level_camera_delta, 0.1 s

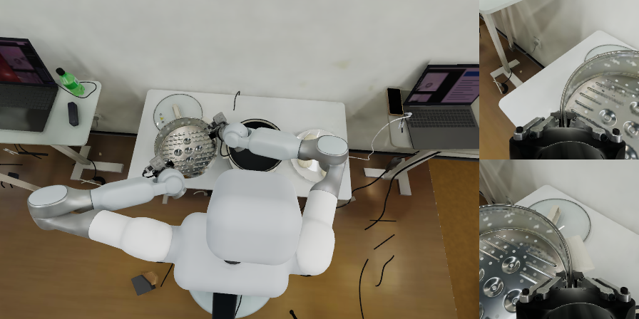R -125 1137 575, -41 77 49, 78 1 63, 10. L -347 1133 397, -40 77 50, 77 -1 63, 10. Camera 1359, 1 94 35, 100 -1 0

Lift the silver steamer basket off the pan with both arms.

R476522502501497499490 L483525493499497501490
